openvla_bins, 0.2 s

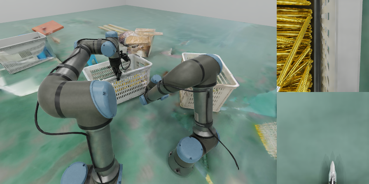R 72 40 1164, -22 47 86, -81 40 -42, 9. L -155 -102 902, 4 78 63, 50 53 -69, 10. Camera 840, 0 -73 -68

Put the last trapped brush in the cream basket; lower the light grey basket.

129 127 126 128 128 128 1 128 128 128 128 128 128 1
